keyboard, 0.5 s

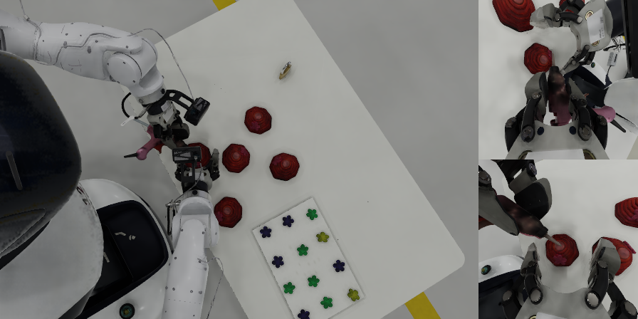R -112 1048 225, -5 51 86, 100 1 5, 95. L -162 1001 248, 30 76 -57, -35 -47 -81, 37. Camera 1107, 0 98 20, 100 0 0

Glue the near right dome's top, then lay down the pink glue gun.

R> d33 r15 s61 L> d29 r15 s56 x23
